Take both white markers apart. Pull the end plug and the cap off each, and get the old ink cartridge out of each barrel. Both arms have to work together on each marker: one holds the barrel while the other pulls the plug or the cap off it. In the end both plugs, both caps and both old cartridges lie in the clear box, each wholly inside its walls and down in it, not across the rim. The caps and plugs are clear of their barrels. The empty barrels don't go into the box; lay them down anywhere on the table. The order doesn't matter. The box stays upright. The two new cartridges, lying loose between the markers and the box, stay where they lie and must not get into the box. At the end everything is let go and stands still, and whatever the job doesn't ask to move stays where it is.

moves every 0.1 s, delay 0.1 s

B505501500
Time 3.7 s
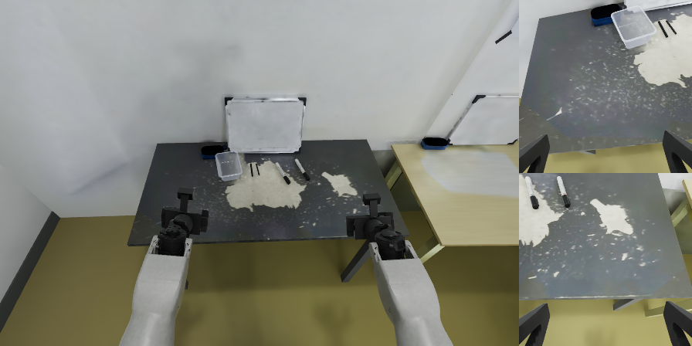C549 R584685359510562578599485499089e573655209 L441682364495559581599514496089e444655212 E500549

B510502500
L500498501 B514503500
B518505500
B519506500
B519506500
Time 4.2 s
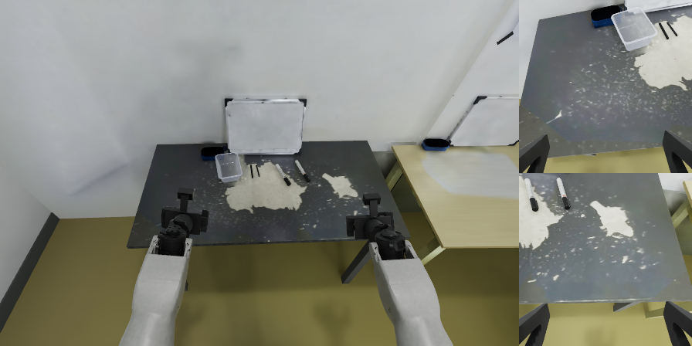C549 R586683362509562578599485500089e577652211 L443680365495559580599514496089e448652213 E500549

B519506500
B519506500
B519506500
B520506500
B520506500
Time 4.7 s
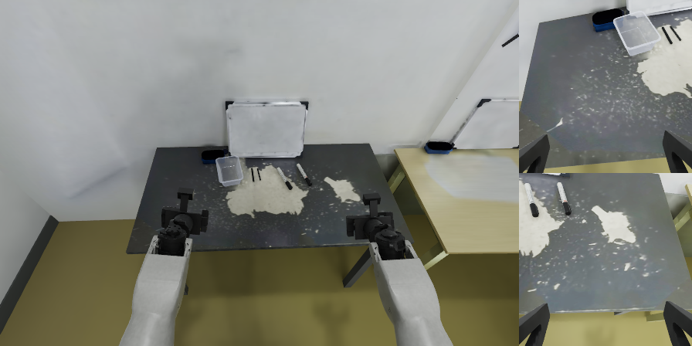C549 R591683362509562578599485500089e582653211 L448680365495559580599514496089e453653213 E500549

B520506500
B520506500
B519506500
B519506500
B519506500
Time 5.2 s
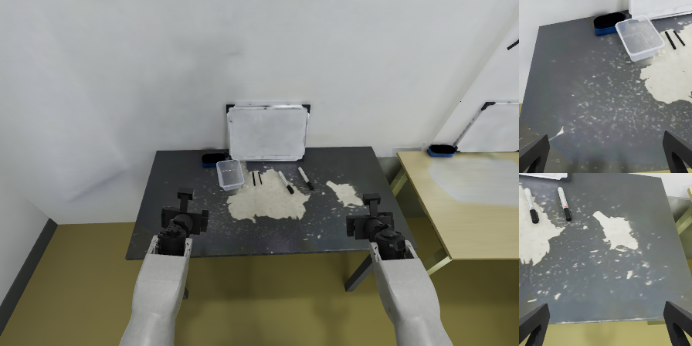C549 R587683363509562578599485501089e579653212 L444680365494559580599514497089e451653213 E500549

B519506500
B520506500
B520506500
B520506500
B520506500
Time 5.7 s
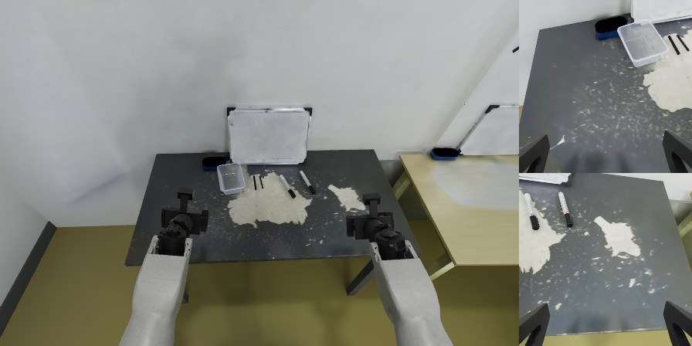C550 R587685361508562578599485501089e579655210 L444682363494559580599514498089e451655211 E500549

B519506500
B519506500
B519506500
B519506500
B520507500
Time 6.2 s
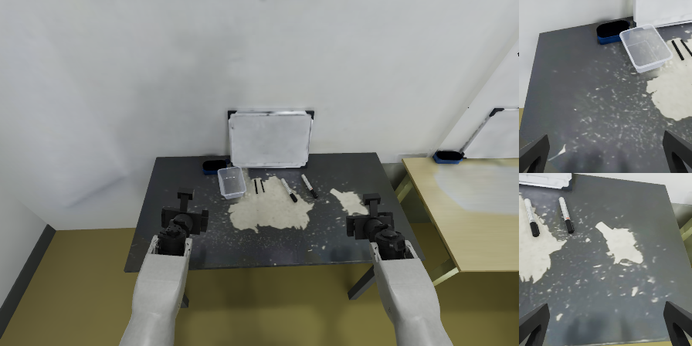C549 R587684360509562578599485500089e578654209 L445681363495559581599514496089e449654211 E500549

B520507500
B520507500
B520506500
B519506500
B519506500
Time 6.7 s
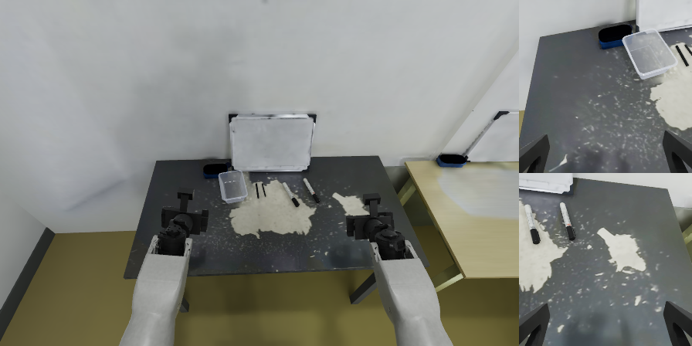C550 R589684363509562578599485501089e581653212 L446681366494559580599514497089e452653213 E500549

B519506500
B519506500
B520506500
B520506500
B520506500
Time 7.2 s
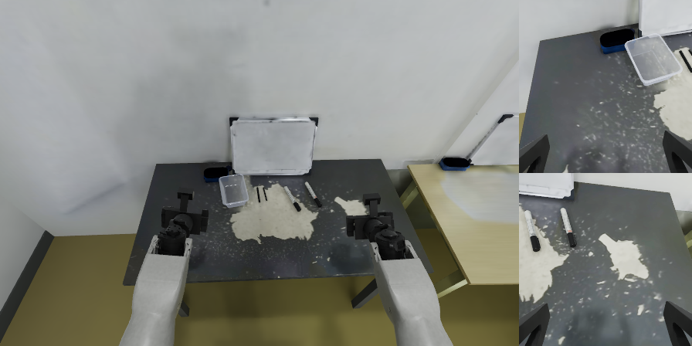C549 R586686363509562578599485501089e578655212 L443683366494559580599514497089e449655213 E500549

B520506500
B519506500
B519506500
B519506500
B519506500
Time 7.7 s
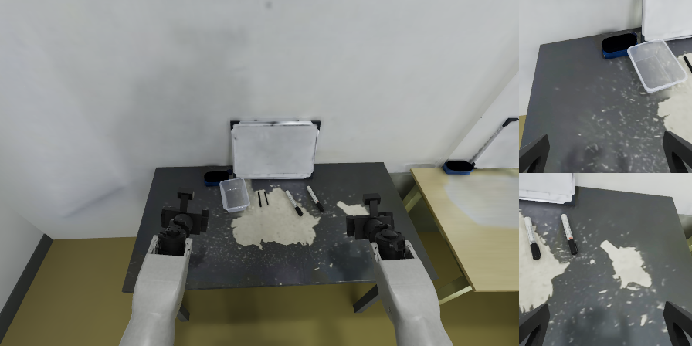C549 R587684363509562578599485500089e579653212 L445681366494559580599514497089e450654214 E500549

B520506500
B520506500
B520506500
B520506500
B519506500
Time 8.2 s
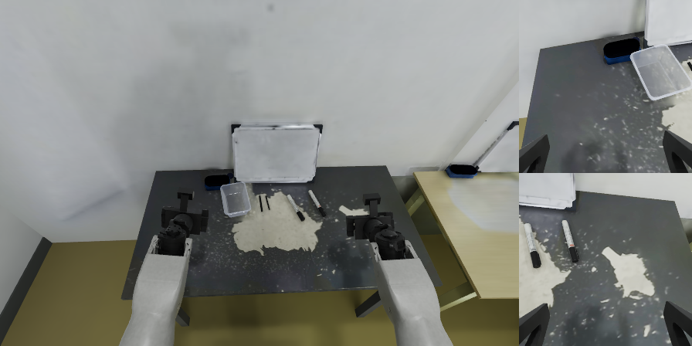C550 R589682364509562578599485500089e580651213 L447679367494559581599514497089e452651215 E500549

B519506500
B519506500
B519506500
B520506500
B520506500
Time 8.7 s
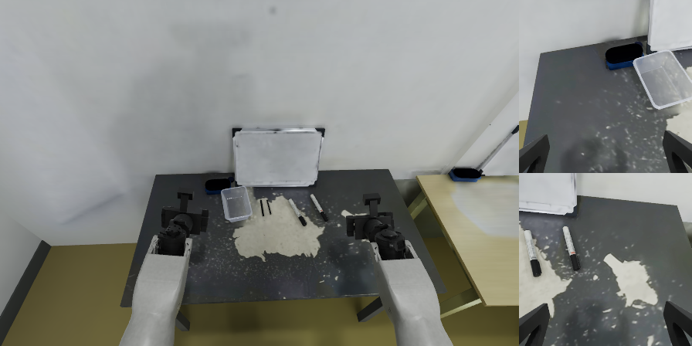C549 R592680357510562578599485499089e581649207 L449677363495559581599514495089e452649210 E500549

B520506500
B519506500
B519506500
B519506500
B519507500
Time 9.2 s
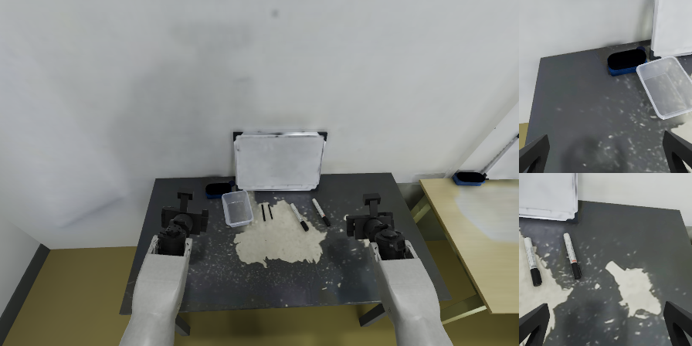C550 R590685361509562578599485501089e582655210 L448682363494559580599514497089e453655211 E500549

B520507500
B520506500
B520506500
B520506500
B519506500
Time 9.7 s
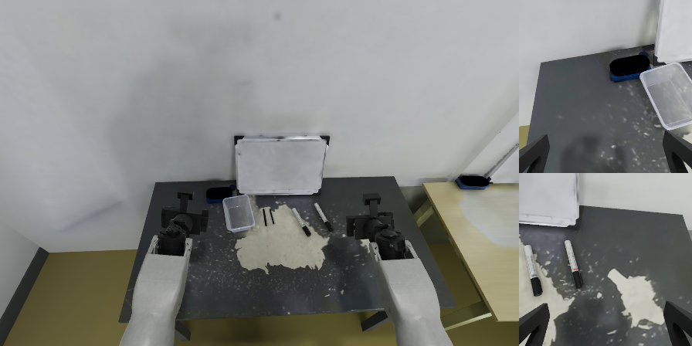C550 R589683367509562578599485501089e580652216 L446679370494559580599514497089e451652218 E500549

B519506500
B519506500
B519506500
B520506500
B520506500
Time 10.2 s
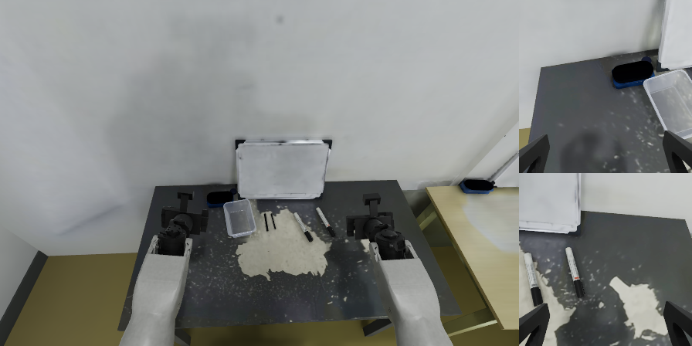C549 R589683363509562578599485501089e581652212 L447680366494559580599514497089e453652213 E500549

B520506500
B520506500
B519506500
B519506500
B519506500
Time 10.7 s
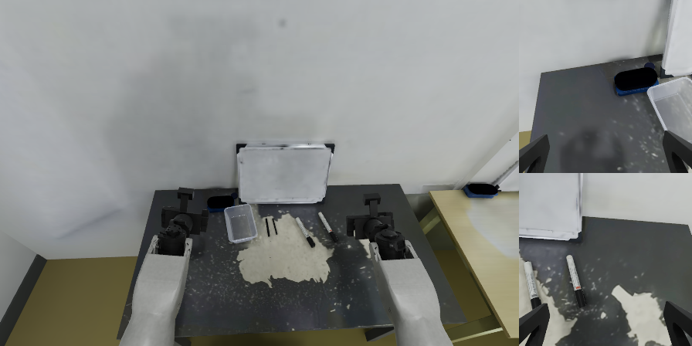C550 R589688363509562578599485501089e581657212 L446685365494559580599514498089e453657212 E500549

B519506500
B520506500
B520506500
B520507500
B520507500
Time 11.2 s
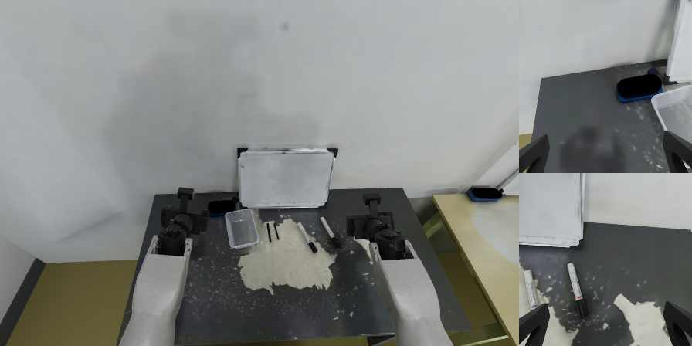C549 R588682359509562578599485501089e580651208 L446679362494559580599514497089e451651210 E500549

B519507500
B519506500
B519506500
B519506500
B520506500
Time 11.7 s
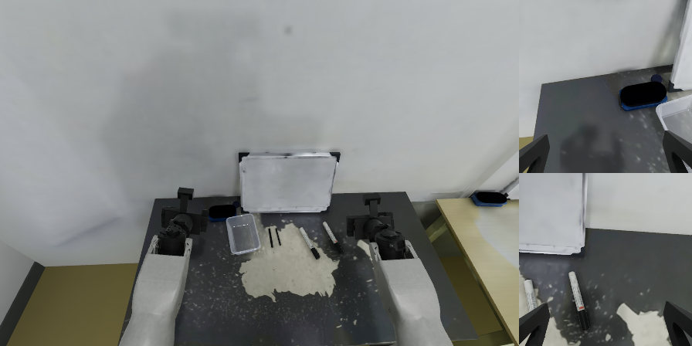C549 R587683364508562578599485501089e580653213 L444680365493559580599514498089e451653213 E500549

B520506500
B520506500
B520506500
B519506500
B519506500
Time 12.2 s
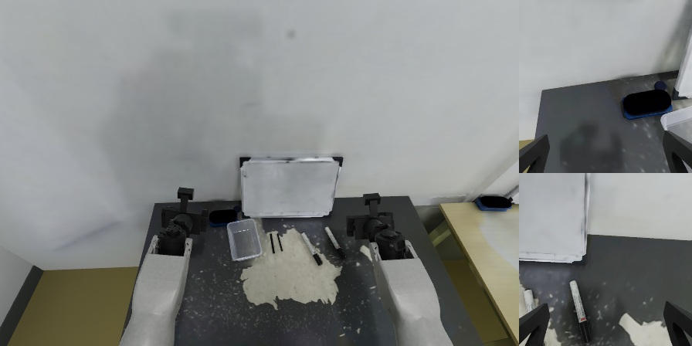C549 R586685361508562578599485502089e580655210 L444682361493559580599514499089e451655209 E500549

B519506500
B519506500
B520506500
B520506500
B520506500
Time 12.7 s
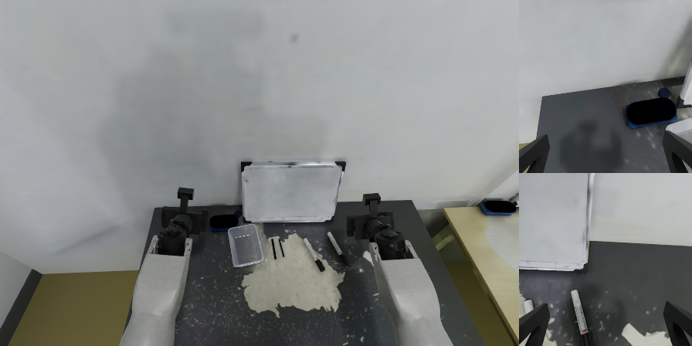C549 R584680362509562578599485500089e575649211 L441677366494559581599514497089e446649213 E500549

B519506500
B519506500
B519506500
B519506500
B520506500
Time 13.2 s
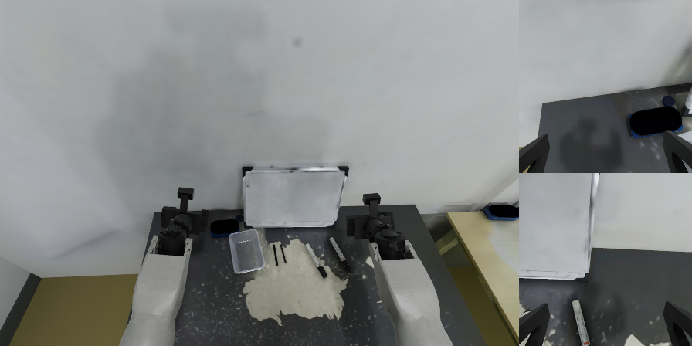C549 R591683361508562578599485501089e583653210 L448680363494559580599514498089e455653211 E500549

B520506500
B520506500
B519506500
B519506500
B519506500
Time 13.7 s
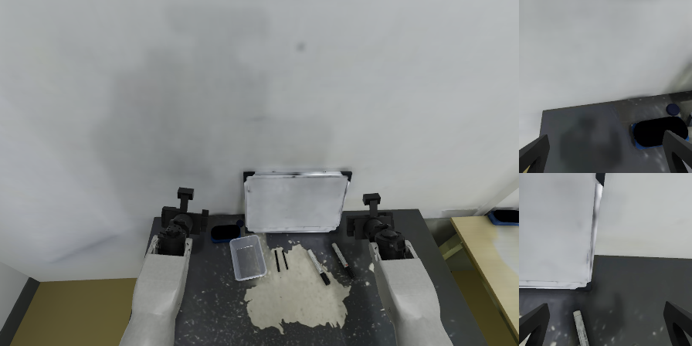C550 R592682362509562578599485501089e583651211 L449678365494559580599514497089e455651212 E500549

B519506500
B515505500
B510504500
B505503500
hold
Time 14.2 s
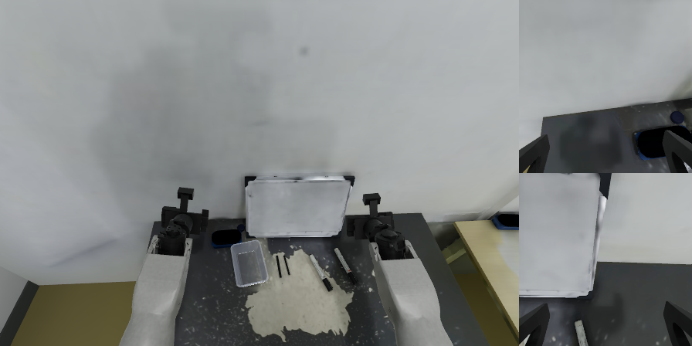C549 R586685366508562578599485501089e579654215 L444681368493559580599514498089e450654215 E500549

hold
hold
R499511496498498501500e504499498
R497540484493493502500e514498491
R499575465487488503500e526496483
R505601443482486504500e535494476
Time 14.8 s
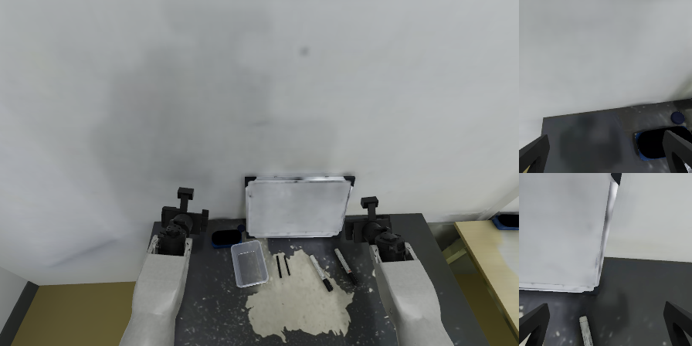C549 R585692363501565576599488509089e582653213 L444681368493559580599514498089e450654215 E500549

R513605430480487505500e537492474
R519588432483489504500e533491478
R517555452489493502500e523493486
R510522479495497500500e511496494
R502502498
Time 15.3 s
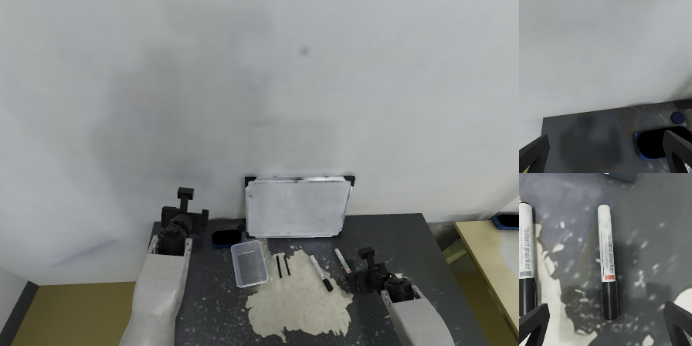C549 R590732335485582554596499528089e596651204 L444681368494559580599514498089e450654215 E500549

R497497504
R497497503
R497498502
R498499501
hold
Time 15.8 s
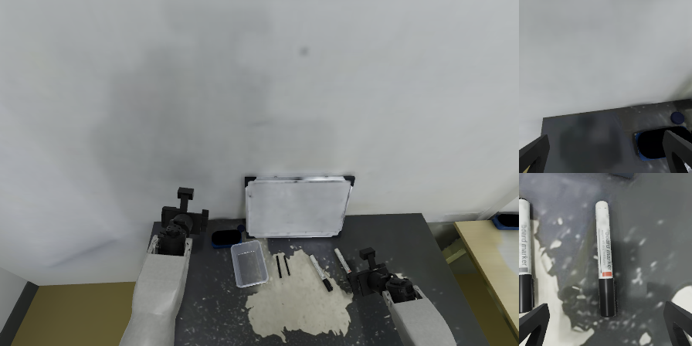C549 R590732336484582554596499529089e597650204 L444681368493559580599514498089e450654215 E500549

hold
hold
R497505509500499500460 L505502497500504499460
R495511517500498500460 L509503494500508498460
R493516526500497500460 L512506490501512498460
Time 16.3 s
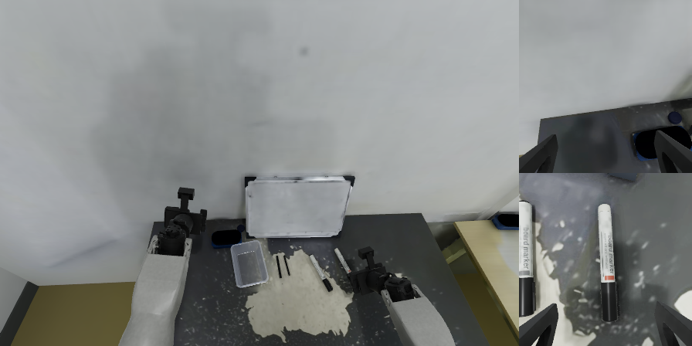C549 R589733337483582554595500530065e596650206 L445682367497559581599513495066e449654215 E500549

R493518531500497500481 L513509488501514498473
R495516528500498500500 L511508489500513499489
R495517523500498500500 L513508489500514499500
R496522518 L517509488501518497500
R499523509 L520510485501520496500
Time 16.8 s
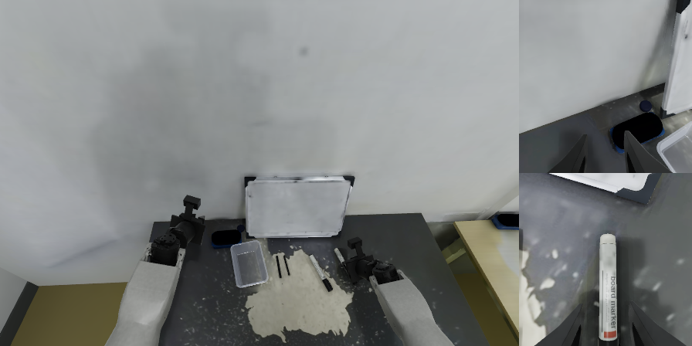C549 R585743350480582554594500535035e593651221 L456684362524556579594507466028e437652211 E500549

R499518504 L515513484501519498500
R500509501 L507509490500511500500
R501507498 L508507492500510499500
R502504499 L512506492501511498500
R502505499 L513506491501512498500
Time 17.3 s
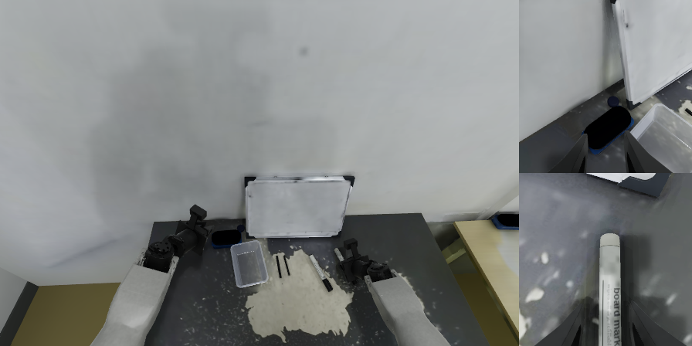C549 R584748351480582553594501535035e591651227 L462688357543554572584504446028e427649210 E500549

R501504499 L504504496500506499500
R501502499 L503501498500505499500
L506501498501506499500
L508503496501507499500
L505503497500506499500
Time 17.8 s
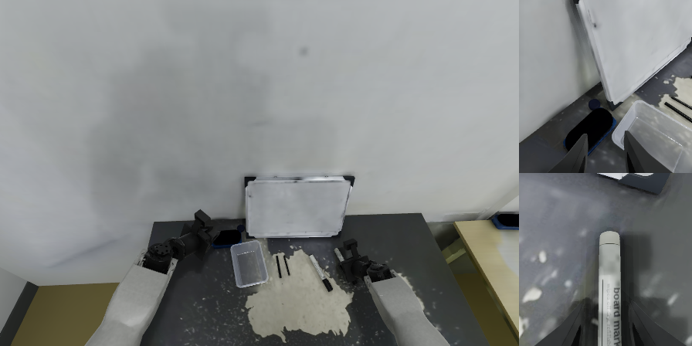C549 R584748351480582553594501535035e591651227 L466690354553553566577503436028e423648211 E500549

L504502497500506499500
L505501498501505499500
L504501498501504499500
R500500500500500500465 L502501499
R500500500500500500465
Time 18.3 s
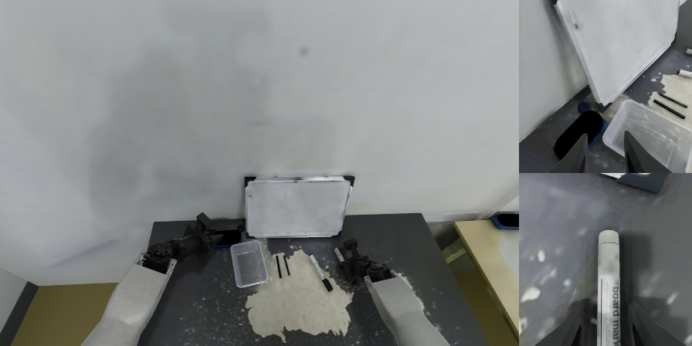C549 R585749351480582553594501534021e591651227 L469692352560551561571502429028e421647212 E500549

R500500500500500500479
R500500500500500500483
R500500500500500500483
R500500500500500500483
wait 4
R500490500 L503501498500503500500
R500480500 L507503496500505500500
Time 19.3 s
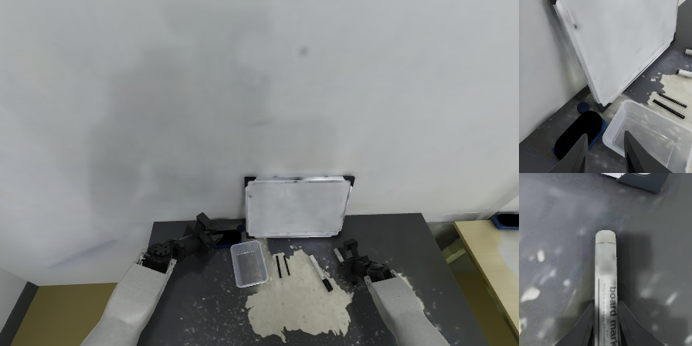C549 R584748351480582553594501534018e591651227 L469692352561551561570502429028e421647213 E500549

R490472498502494502490 L512505494500508499500
R483472493502489503490 L516507493501511498500
R481478490503486503490 L518509492501513497500
R474484489503483504490 L518509492501514497500
R470487489503482505490 L517508492501514498500
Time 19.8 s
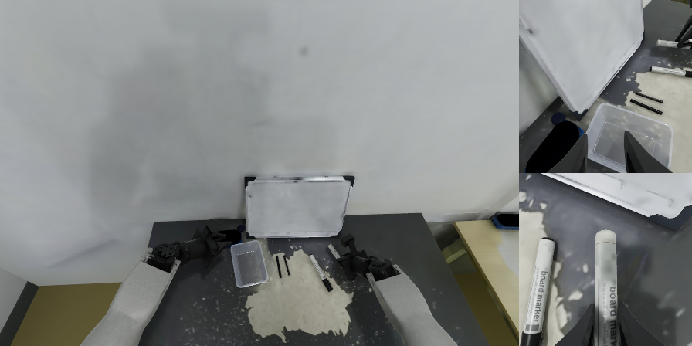C549 R574736349465578551586504552018e597650222 L478696347575548547553499415028e420646217 E500549

R471486491504482505490 L517508493501514498500
R472484493505482505490 L518508493501513498500
R472484493504482504490 L518508493501513498500
R472483495504482504490 L519507492501514497500
R470482496505482505490 L519508493501514497500
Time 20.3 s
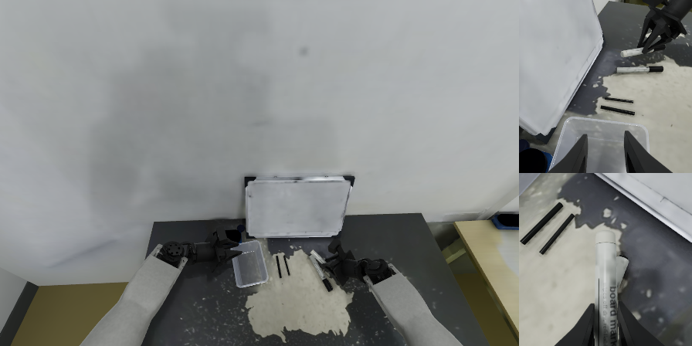C549 R560731344445572542567507574018e602649222 L487700342585544529533499405028e420646224 E500549

R471482496505482505490 L520508494501513497500
R471483494504482505490 L522507494502513497500
R470483495504482505490 L522507493501513497500
R470483496504482505490 L521507493501513498500
R470483496504482505490 L515505496501510498500
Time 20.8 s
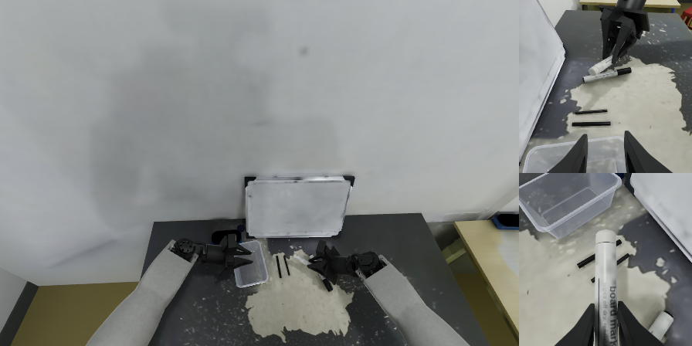C549 R543724340428564526539506592018e604647228 L496704337592539507508499400028e424646233 E500549

R473485495504483505490 L510502499501506499500
R483490499503490503490 L505501501
R486492499502491503490 L505501501
R484492496502490503490 L505502499
R482491496502490503490 L506502499
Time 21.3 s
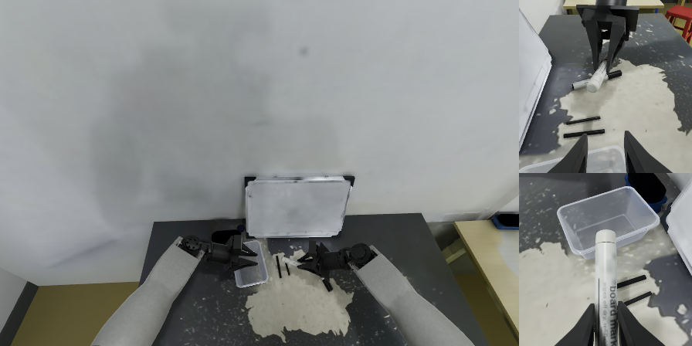C549 R534719338420558511516503599018e604646234 L500706336592538501501500400028e426646237 E500549

R484491499502493503490 L506501499
R487493499502494502490 L507502500
R491495499501495501490 L508503501
R492496498501495501490 L509503500
R492495499501496502490 L510502500
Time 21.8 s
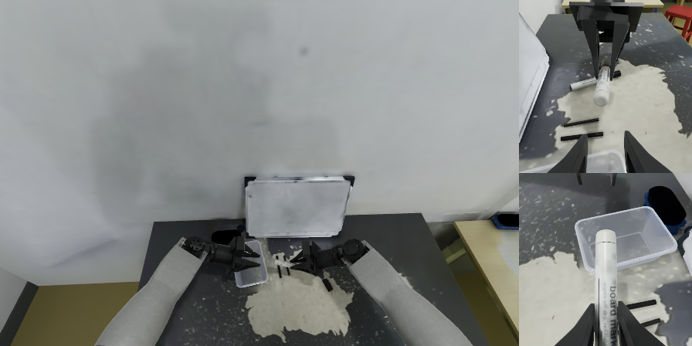C549 R528716336417555503504501600018e602646237 L502707336592538500500499400028e428646237 E500549

R495496500 L509503500
R497498500 L508503501
L506501501
L504500501
L502500500
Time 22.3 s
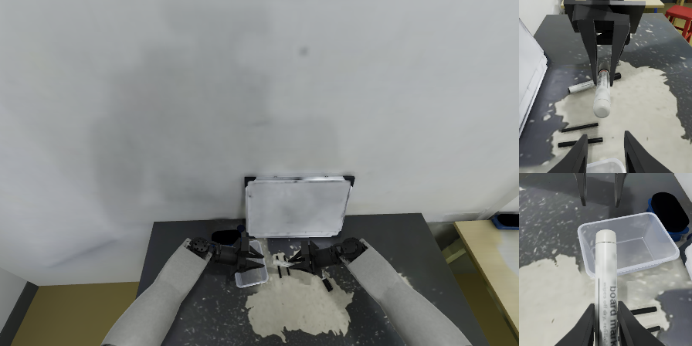C549 R526716336416555501502500600018e602646239 L506708336593538500500499400028e430647238 E500549

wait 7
L505501500
L509502501
L513502501
L512502501
L509501502
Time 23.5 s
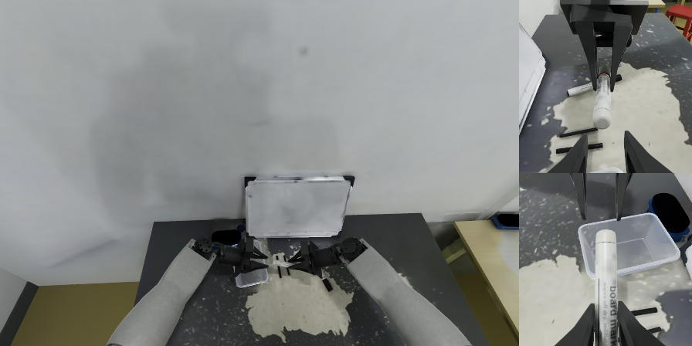C549 R526715336416554501501500600018e601646239 L509709335592538500500500400028e432648238 E500549

L507501502
L506501502
L507501501
L507501501
L505500501
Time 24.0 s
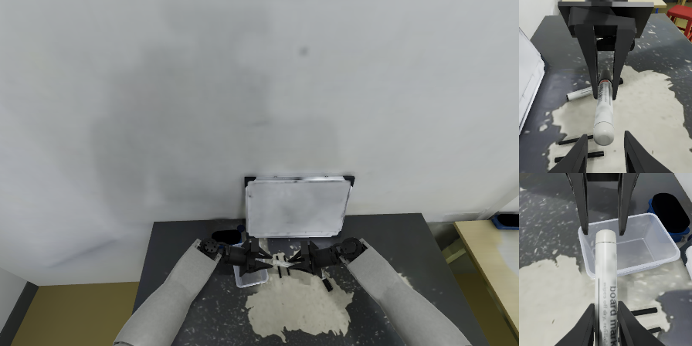C549 R526715336416554501501500600018e601646239 L513710336593538500500500400028e434648239 E500549

L502500501
hold
L499500502500500500472
L500499501500500500472
L500499501500500500485
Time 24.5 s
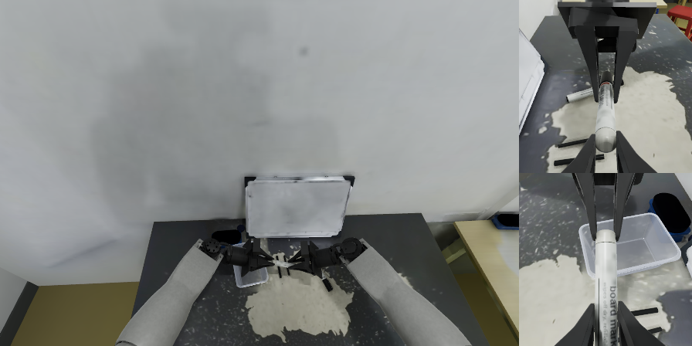C549 R526715336416554501501500600018e601646239 L514710336593538500500500400016e435648239 E500549

L500499500500500499486
L500500500500500500486
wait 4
R501500500 L497498500
R503501500 L495497500
R505502500 L491498500
R508503500 L487496500
R510505499 L482495500
R512507499 L477494500
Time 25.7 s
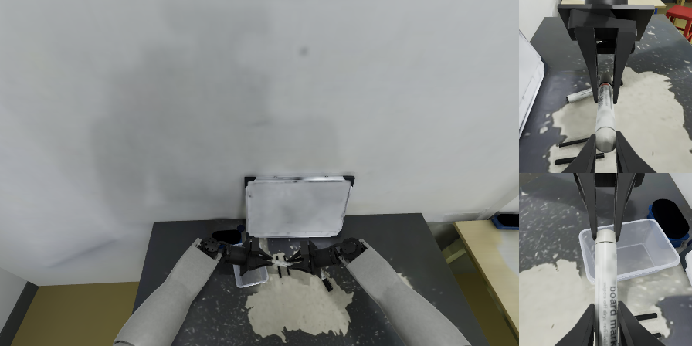C549 R525714336415552501501499600018e601646239 L512708336593538500500500400015e433648239 E500549

R516510499 L474500503499497504490
R521512500499501496490 L471506506499495508490
R524514501498503495490 L472516509499493514490
R516507501497504498490 L479525507498492517490
R506503499495506498490 L490527503497492517490
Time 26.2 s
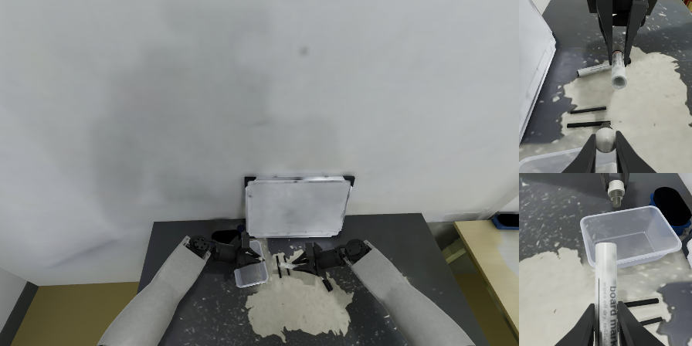C549 R532717336416555502502500600018e603646238 L500713340585553507509499400015e428647237 E500549

R502502497493508498490 L496527501496492516490
R501502495492509499490 L493527502496492517490
R502503495491510499490 L492526504497492517490
R503503497491511498490 L493525505498492517490
R502501497492511498490 L493524507498492516490
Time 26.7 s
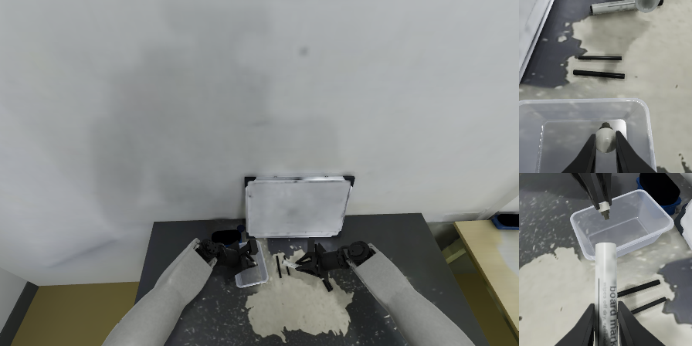C549 R533718336418558507517512598018e603646235 L497726340566574514523498403015e429647237 E500549

R501501497492510498490 L495527506498494512490
R501502495491510498490 L497531504498495508490
R501502496491511498490 L498529501499497504490
R501501497491511499490 L501523499
R501502496491510499490 L501512499500500500514
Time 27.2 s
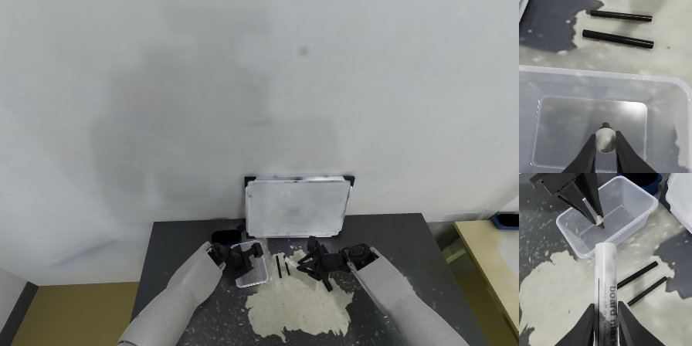C549 R535718336423562514537526589018e602648230 L495740342552584517532500405015e434648240 E500549

R501503496491510498490 L500504501500500500512
R501502496492510498490 L499500501500500500510
R501501496492510499490 L499499502
R500501496494507499490 L500487501501499499511
R499502496496504499490 L500476501502497497511
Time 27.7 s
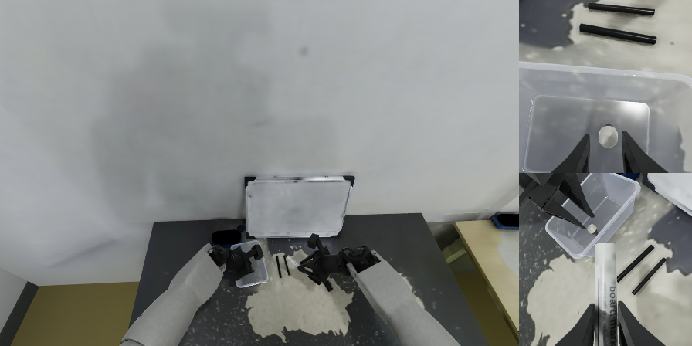C549 R536719336427566518551535578018e600649226 L495741343552584517532500405027e435648240 E500549

R493502497497503500490 L495468498501494494508
R487502498497504501490 L485469493499493492500
R484503497497503501490 L484476490499494494500
R475504496496504501490 L476485486497493494500
R469506496495506501490 L470489485495492492500
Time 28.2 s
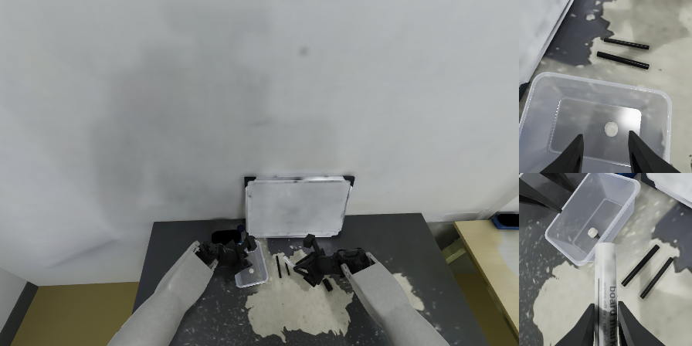C549 R532720336428567519556539573018e595650225 L492725343559577524541497409035e429648232 E500549

R464507495494506502490 L467492483494492491500
R460507494494506502490 L465494483493491493500
R462509494493507502490 L467493483493490492500
R464507494494506502490 L474493484494492492500
R464510495495504502490 L482496484494492492500
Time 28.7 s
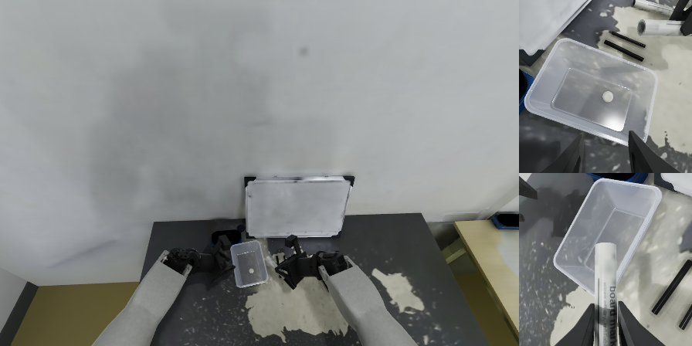C549 R515722335429568521563546563018e582653224 L477719337566570527553482417035e423647221 E500549

R469512499496503501490 L489497487494492492500
R474513500497503501490 L494497488494493493500
R481507503 L498499490496495495500
R485506503 L498497490496494493500
R489507503 L497496490495493492500
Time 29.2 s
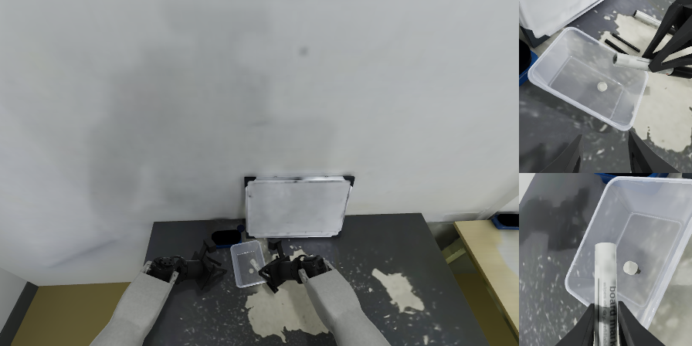C549 R502727334429567521565550558018e571654225 L472717333571564530560469426035e422647214 E500549

R491507503 L495498489494493493500
R493505502 L498500491496495495500
R494503500 L499498492497495495500
R498501500 L498497493496495494500
L497498492496495494500
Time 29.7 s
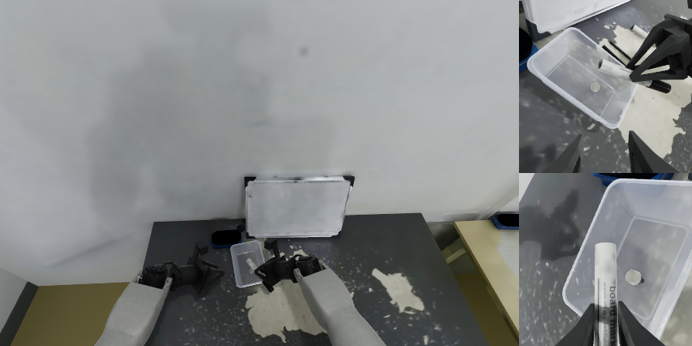C549 R499729336429567522565550557018e568653227 L470715330574558533563457435035e424648209 E500549

L496499492496495495500
L497499492496495495500
L500500494497497497500
L501501496
hold
